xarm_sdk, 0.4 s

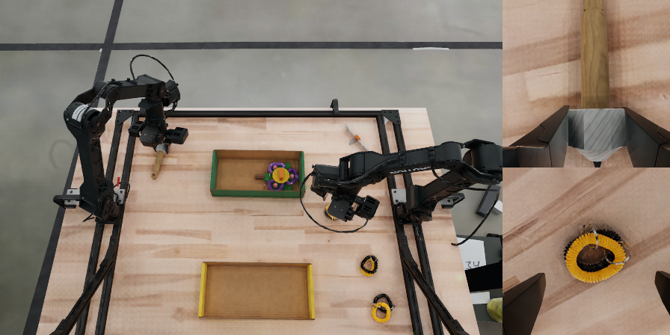R 17 -243 63, -7 2 -100, 50 86 -2, 80. L 229 326 20, -38 4 -92, 20 98 -4, 36. Camera -301 6 1047, 41 1 -91, 0 -100 -1
right.set_servo_cartesian([17.5, -242.6, 62.8, -179.0, -4.4, 149.7])
right.set_gripper_position(842)
left.set_servo_cartesian([229.0, 325.7, 19.7, -177.7, -22.5, 167.5])
left.set_gripper_position(380)

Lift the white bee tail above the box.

right.set_servo_cartesian([17.5, -242.6, 62.8, -179.1, -4.4, 149.7])
right.set_gripper_position(850)
left.set_servo_cartesian([229.1, 325.7, 37.1, -177.7, -22.5, 167.5])
left.set_gripper_position(0)
